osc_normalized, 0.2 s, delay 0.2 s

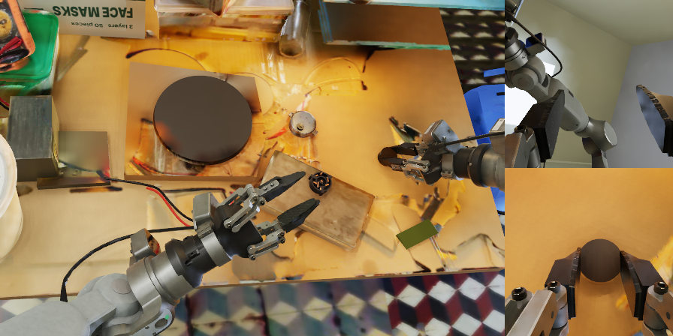R 555 -254 15, 46 46 -76, 71 -70 1, 31. L 407 -15 225, 39 -84 37, 34 50 80, 54. Camera 169 195 847, 39 -21 -90, -9 -98 18

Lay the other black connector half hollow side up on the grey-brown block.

[-0.018, 0.005, 0.102, 0.005, 0.008, 0.005, 1.00, -0.007, -0.044, 0.006, -0.003, 0.032, 0.009, -0.09]
